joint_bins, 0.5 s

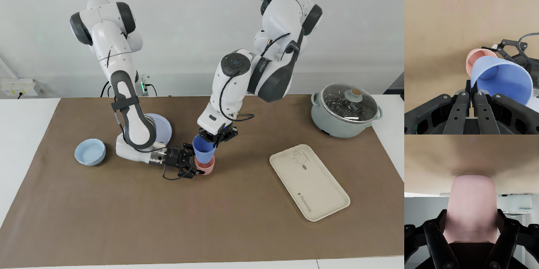R joints 12 32 8 -108 94 123 43, 595 6 60, 9 95 -31, -99 10 1, 74. L joints -18 26 -21 -76 5 103 -39, 596 43 213, 0 -8 -100, 7 -99 8, 5. Camera 1024 -25 892, -57 3 -82, 3 100 1

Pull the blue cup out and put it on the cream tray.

128 129 128 129 127 128 130 101 127 128 128 129 128 128 128 0
